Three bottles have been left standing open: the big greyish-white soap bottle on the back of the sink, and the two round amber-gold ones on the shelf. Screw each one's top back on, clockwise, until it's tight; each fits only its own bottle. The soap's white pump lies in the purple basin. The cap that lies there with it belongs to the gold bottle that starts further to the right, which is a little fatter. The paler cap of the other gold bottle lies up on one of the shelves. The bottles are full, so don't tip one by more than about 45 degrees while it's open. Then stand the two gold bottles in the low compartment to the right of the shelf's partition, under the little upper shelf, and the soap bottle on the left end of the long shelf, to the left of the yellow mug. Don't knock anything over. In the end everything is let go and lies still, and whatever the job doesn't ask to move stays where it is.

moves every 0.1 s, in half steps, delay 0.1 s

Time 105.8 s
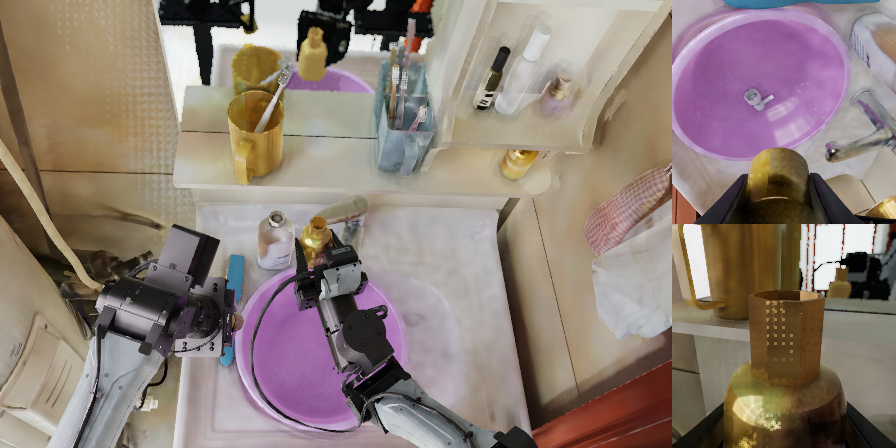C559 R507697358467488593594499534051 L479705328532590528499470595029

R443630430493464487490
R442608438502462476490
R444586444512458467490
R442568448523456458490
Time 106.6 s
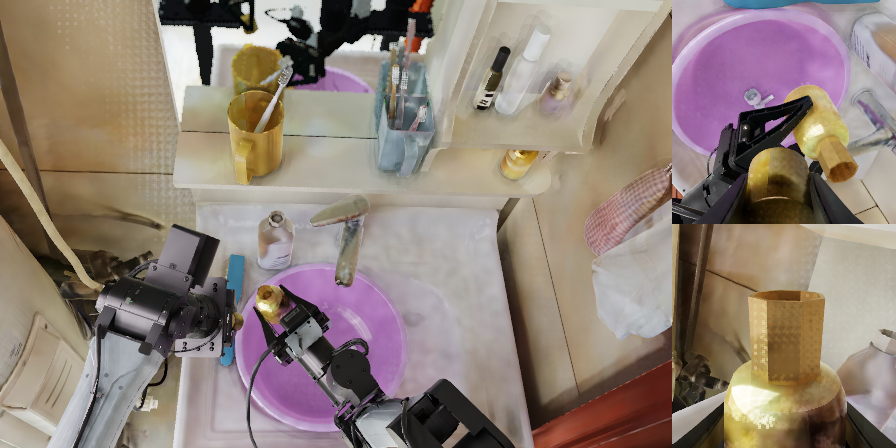C559 R490724345431493572571472565051 L479705328532590528499470595029

R467514458522476473490
R473494462515486485490
R474488464509492491490
R478480466506494496490
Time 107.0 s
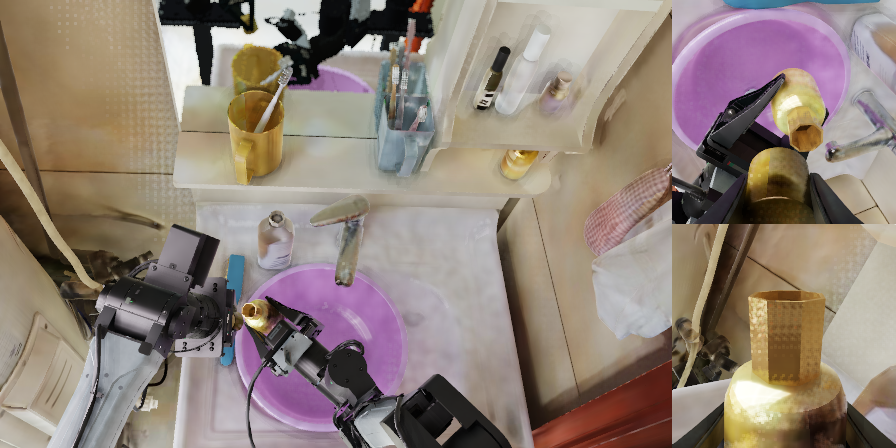C559 R486728341423497564559458569051 L479705328532590528499470595029

R484468471508496501490
R491462479508500503490
R495462482508500503490
R497464486508500503490
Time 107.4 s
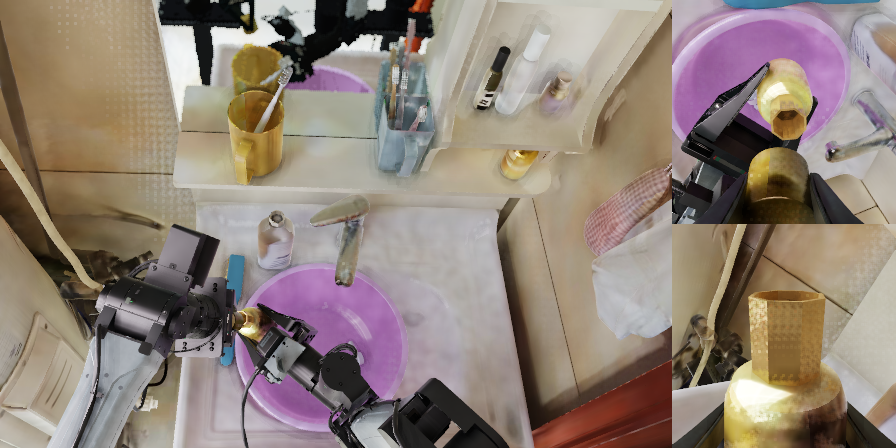C559 R484729338421499562556458571051 L479705328532590528499470595029

R499466488508502503490
R499468488508502503490
R499466488508502503490
R499466486508500503490
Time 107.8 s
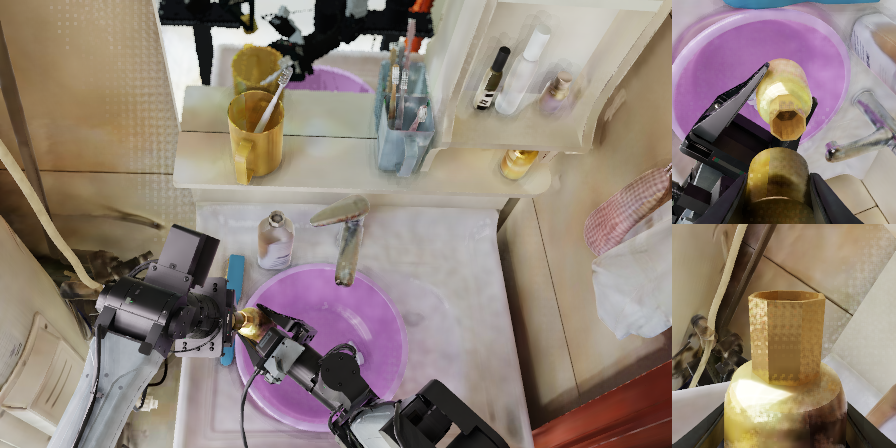C559 R484729338422499562556457571051 L479705328532590528499470595029

R499466486508500505490
R499466486508500505490
R499468486508500505490
R497468486508500505490
R497468486508500505490
R499468486508500505490
R499468486508500505490
R499468486508500505490
R497468486508500505490
R497468486508500505490
